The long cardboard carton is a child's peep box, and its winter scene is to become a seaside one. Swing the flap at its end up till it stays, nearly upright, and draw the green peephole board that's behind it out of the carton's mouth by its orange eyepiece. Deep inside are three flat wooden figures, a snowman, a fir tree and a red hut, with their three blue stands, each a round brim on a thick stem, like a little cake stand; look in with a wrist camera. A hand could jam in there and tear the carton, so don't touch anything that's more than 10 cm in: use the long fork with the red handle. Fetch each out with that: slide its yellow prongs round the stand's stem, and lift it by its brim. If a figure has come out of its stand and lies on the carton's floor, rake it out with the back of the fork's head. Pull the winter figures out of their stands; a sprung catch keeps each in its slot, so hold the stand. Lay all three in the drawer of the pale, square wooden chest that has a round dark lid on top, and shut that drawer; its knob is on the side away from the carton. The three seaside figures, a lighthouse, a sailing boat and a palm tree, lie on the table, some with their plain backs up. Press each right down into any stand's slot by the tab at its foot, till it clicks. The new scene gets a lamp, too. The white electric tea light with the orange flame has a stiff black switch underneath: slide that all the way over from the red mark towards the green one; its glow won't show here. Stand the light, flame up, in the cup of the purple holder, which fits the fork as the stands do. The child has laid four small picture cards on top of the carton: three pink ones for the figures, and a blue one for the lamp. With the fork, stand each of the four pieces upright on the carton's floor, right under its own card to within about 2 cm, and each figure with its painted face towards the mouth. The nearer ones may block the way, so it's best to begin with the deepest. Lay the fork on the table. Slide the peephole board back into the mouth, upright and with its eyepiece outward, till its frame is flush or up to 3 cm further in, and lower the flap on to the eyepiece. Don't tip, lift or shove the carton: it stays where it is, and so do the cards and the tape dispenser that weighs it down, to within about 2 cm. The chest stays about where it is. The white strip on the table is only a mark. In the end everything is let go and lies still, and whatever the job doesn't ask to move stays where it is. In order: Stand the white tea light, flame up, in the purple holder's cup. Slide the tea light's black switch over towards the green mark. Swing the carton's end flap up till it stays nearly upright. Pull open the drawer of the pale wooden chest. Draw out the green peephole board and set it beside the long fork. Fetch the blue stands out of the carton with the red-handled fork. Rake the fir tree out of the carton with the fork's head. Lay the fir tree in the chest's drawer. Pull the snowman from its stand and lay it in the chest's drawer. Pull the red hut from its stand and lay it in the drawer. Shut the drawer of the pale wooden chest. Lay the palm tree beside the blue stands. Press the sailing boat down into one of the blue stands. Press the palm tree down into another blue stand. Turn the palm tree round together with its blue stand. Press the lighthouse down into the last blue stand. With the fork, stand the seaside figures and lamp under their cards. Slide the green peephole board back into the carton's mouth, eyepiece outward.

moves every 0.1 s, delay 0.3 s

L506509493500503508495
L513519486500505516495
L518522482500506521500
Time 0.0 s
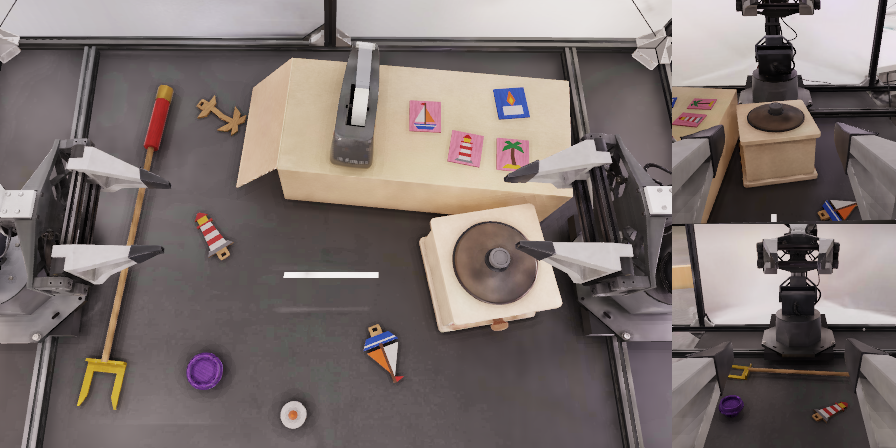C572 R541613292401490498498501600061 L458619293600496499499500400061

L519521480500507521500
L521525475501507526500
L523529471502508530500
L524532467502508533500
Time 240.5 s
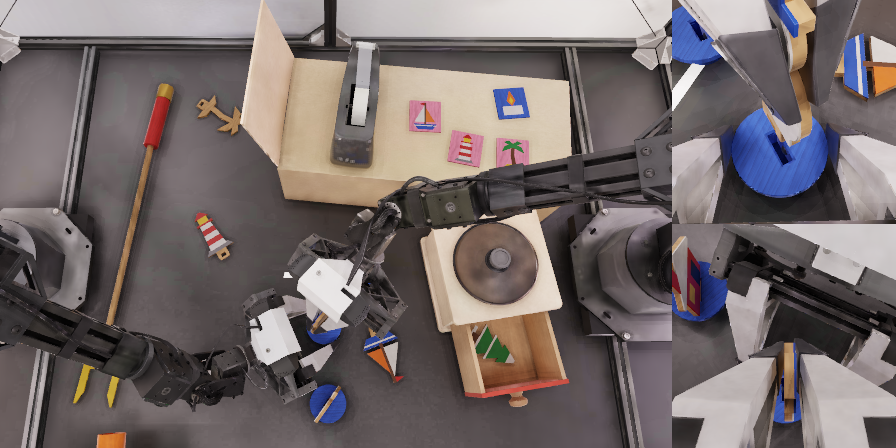C572 R493674273456573447423499564005 L498694276577552537543501410051

R511493498506490503496 L497504500500500501514
R523487495511480505496 L497503500500501501510
R534487492516472506496 L488493496500501501508
R541495489518468506496 L480481492
R543499488519466505496 L476470487
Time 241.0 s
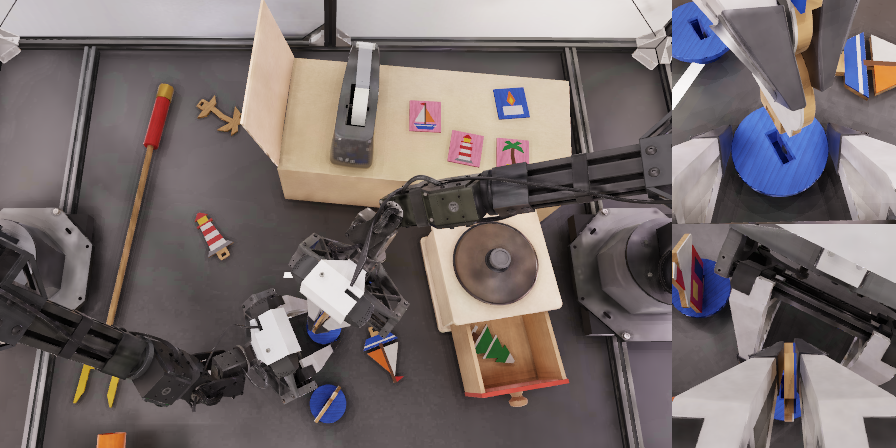C572 R494672273457573448419495559005 L498695276577553537542501409056

R543500489519467505496 L475466486
R543501490519467504496 L484476492
R542501490518467505496 L492486497
R541501491518466505496 L497494501
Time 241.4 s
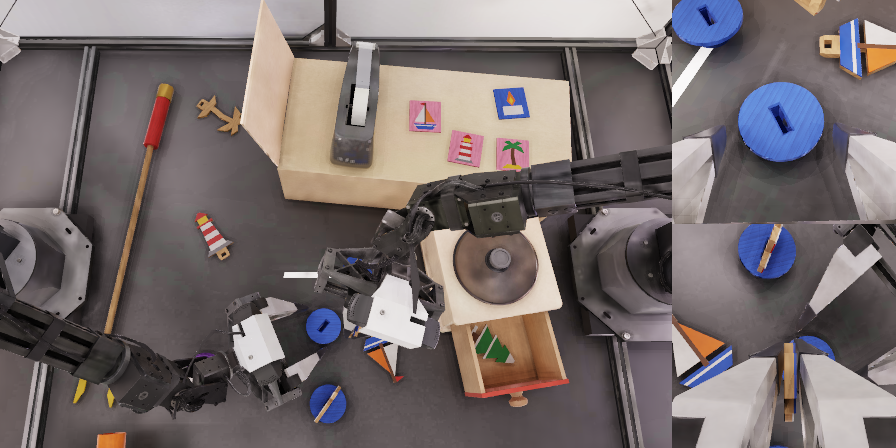C572 R506667270468581450405477523005 L491690273576554536542502409060

R541501491518466504496 L498494502
R541502491518466504496 L498495501
R541502492518466504496 L498495501
R540502493517466504496 L499495501
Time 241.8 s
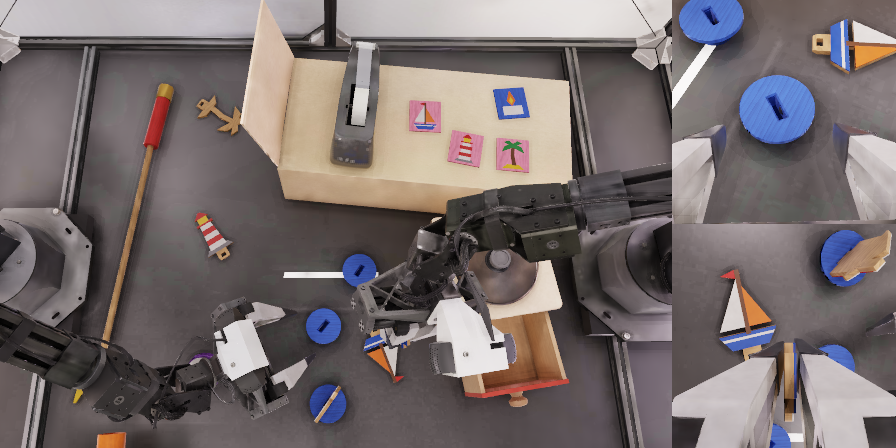C572 R518664267479589459408468478005 L489687272576554536542501409060

R540502494517466503496 L499495501
R540503496518466503496 L499495501
R540502496518465503496 L500494501
R540503499518465503496 L500495501
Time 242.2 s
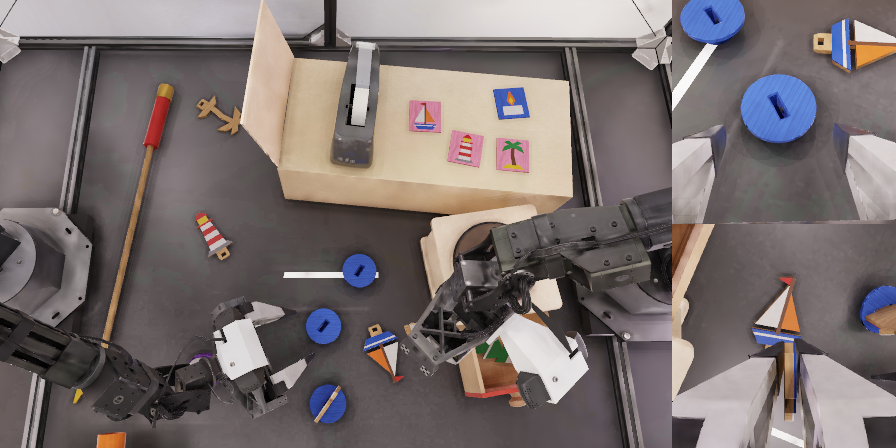C572 R531661264486594471428470438005 L488687272576554536542502409060

R540503500518465503496 L499494500
R540504503518466503496 L499495500
R540504505518466503496 L499495500
R538508509520467502496 L500494501
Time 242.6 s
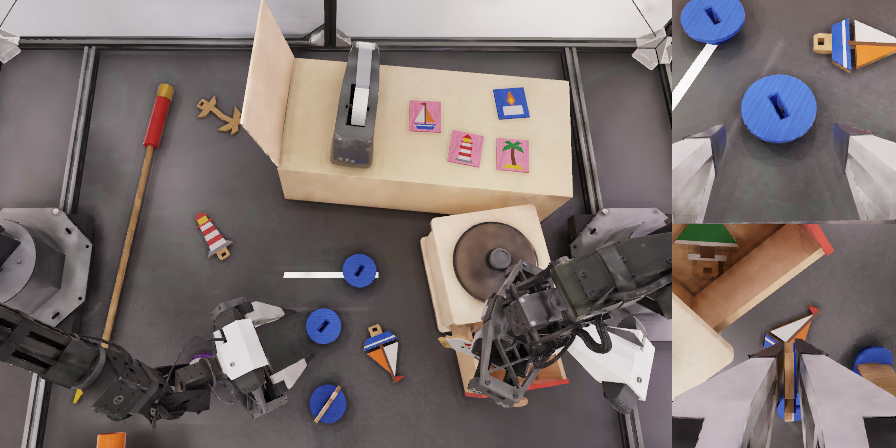C572 R544659263487598484462481410005 L488687272576554536542502409060

R536512512522467502496 L499494500
R525525512522478501496 L500495501
R514536511522488500496 L500495501
R506542509517495499496 L499494500
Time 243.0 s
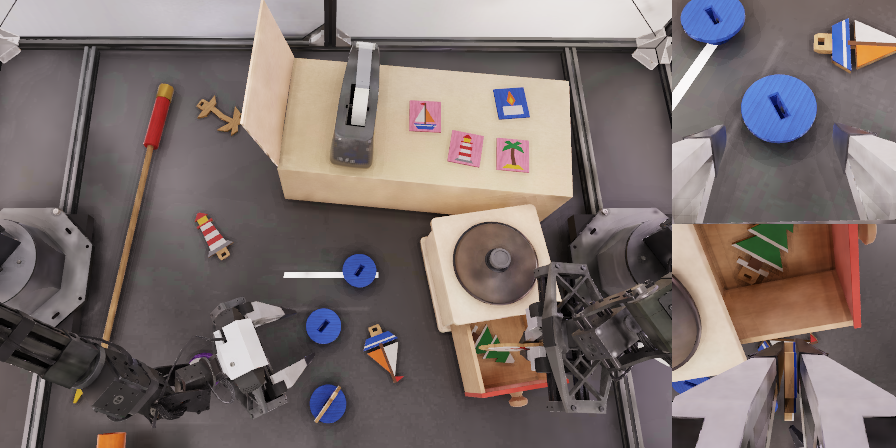C572 R556657264484599498501499400005 L488687272576554536542502409060

R503543507512496498496 L499494500
R502542506507497498496 L500494501
R503541506506498497496 L500495501
R504541506505498497496 L500495501
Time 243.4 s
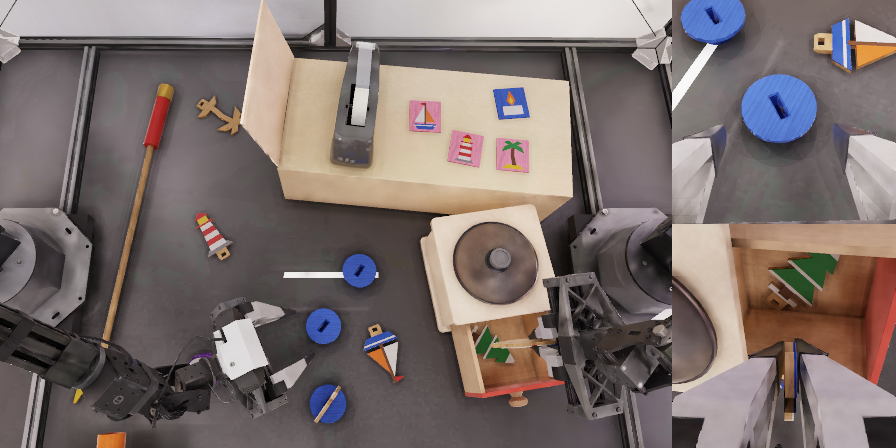C572 R561665266480597514514517402005 L488687272576554536542502409060

R504541506505498497496 L500495501
R504530506504498497496 L499495500
R505520506504498496496 L499496500
R505513507504498496496 L499497500
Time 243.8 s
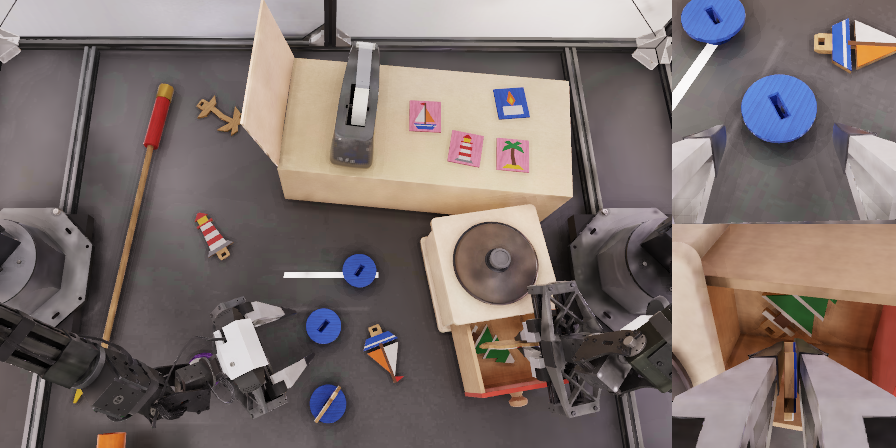C572 R560676266479596516514519403005 L488687272576554536542502409060

R506511507504498497496 L500497500
R505511507505498497496 L500498501
R506511507505499496496 L500498499
R505510506504499496496 L500498499
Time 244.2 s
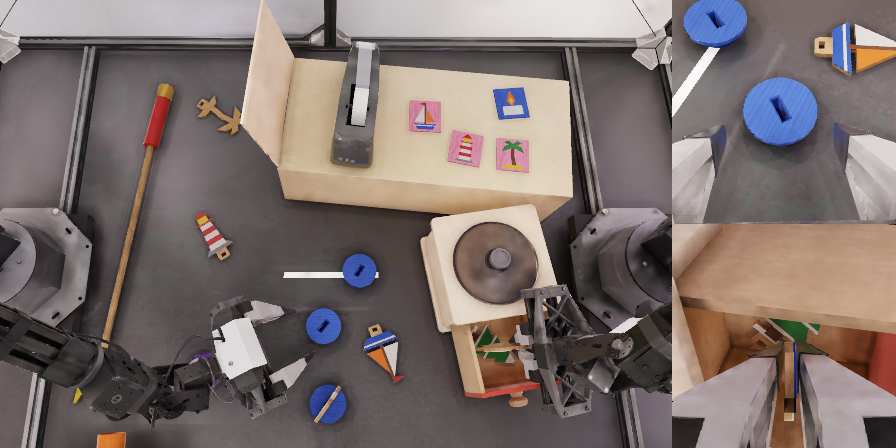C572 R560679266479597515515519403005 L488686272576554536542501409060

R505510506504499496496 L500498500
R505510506504499497496
R505510506504498497496 L500498500
R505510506504498497496 L500498500
R505510506504499497496 L500498499
R506510507504499497496 L500498499
R505510506504499497496 L500498499
R505510506504499496496 L500498500
R505510506504498497496 L500498500
R505510507505499497496
R505510506504498497496 L500498500
R506510506504499496496 L500498500
R505510506504498496496 L500498500
R505510506504498497496
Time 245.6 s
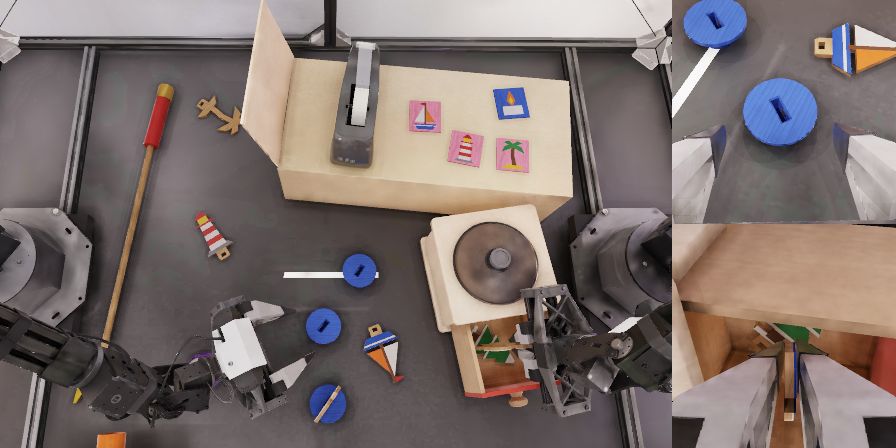C572 R560680266479596515515519403005 L488686272576553536542501409060

R505510506504498497496
R505510506504499497496
R505510507505499496496
R505510506504499496496
R505510506504499497496
R505509506504499497496
R505510505504498497496
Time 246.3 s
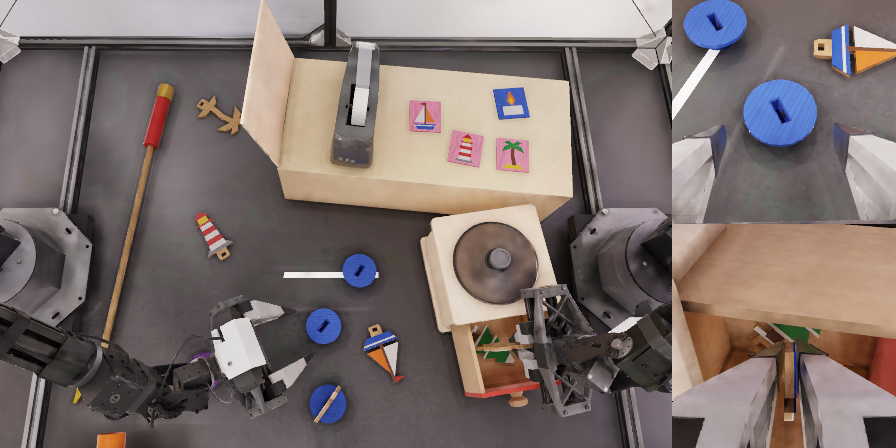C572 R560680266479597515515519403005 L488686272577553536542501409060

R505513506504498497496 L496499479500512500500
R505516506504499497496 L492497458500523500500
R505515507505499496514 L489498441500531501500
R506513507505499496510 L489498436499534501500
R509493505504499496507 L504511453499524501500
R512473502504498497500 L519522468500515500500
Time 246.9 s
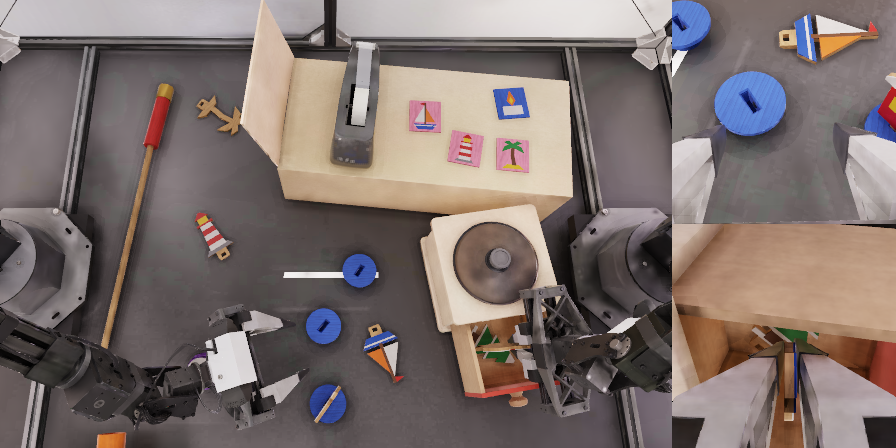C572 R560681266479596515515519403006 L487685264581553523526502404060

R512459497503498497500 L519520486501506500500
R512455494503499498500 L513511495
R502468494498509497530 L507504499
R491480493493519496530 L505503501
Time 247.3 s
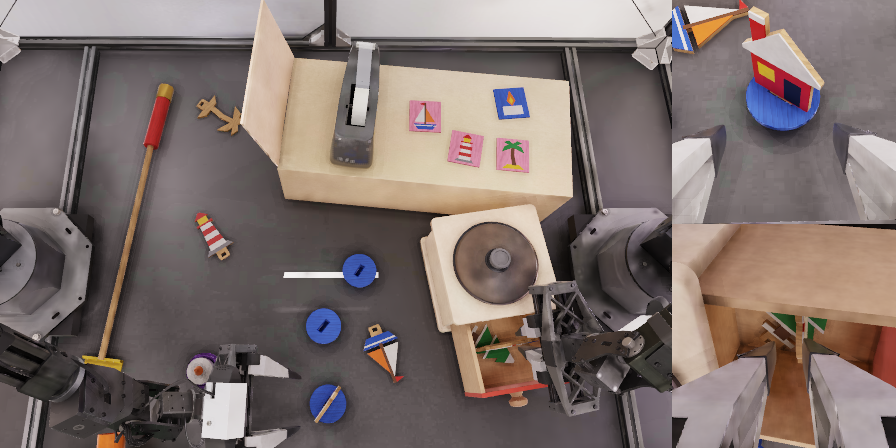C572 R562674266480597517515520403015 L488688248585553500498502400060

R481496494488527495519 L504503501
R477506496487531494500 L504503500
R474511496486531494500 L504503501
R473513494485531494500 L504503502
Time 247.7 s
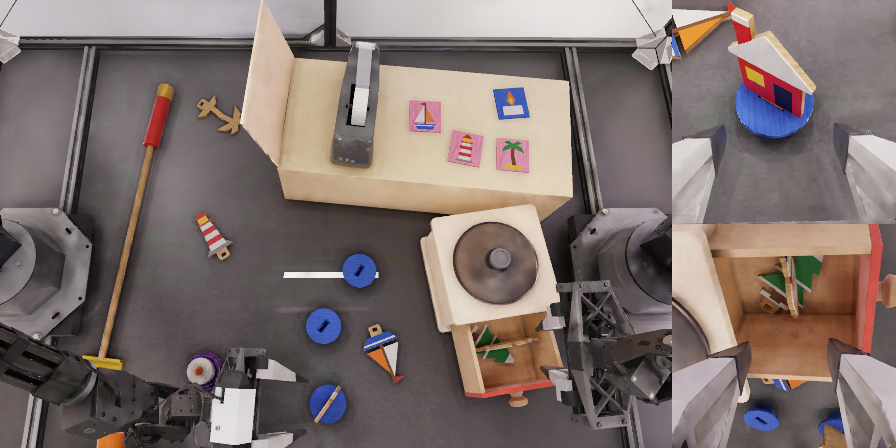C572 R562661263483598511501512401043 L489689247585553499496503400060

R472513494484531494500 L504503501
R472514495484532494500 L504503501
R472514495484532493500 L504502501
R472514495484531493500 L504503501
